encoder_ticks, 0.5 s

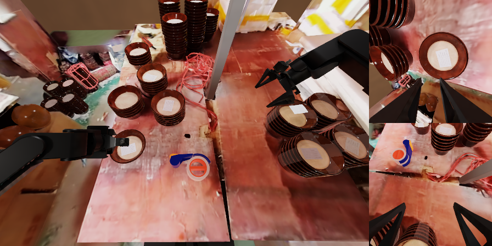R joints -59 48 56 -63 -31 89 15, 556 -284 229, -9 60 -79, 99 14 0, 99. L joints -3 -58 -18 121 12 -48 -57, 400 301 151, 43 -3 -90, -90 1 -43, 38. Torso joints 20. Base. Camera 217 28 599, 50 0 -87, 0 -100 0
1371,2596,2689,1337,1699,3064,2221,99,2015,1392,1838,3424,2186,1505,1396,38,20,0,0,2048

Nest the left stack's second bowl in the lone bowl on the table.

1371,2596,2689,1337,1699,3064,2221,99,2364,1465,1747,3178,2293,1324,1339,38,20,0,0,2048
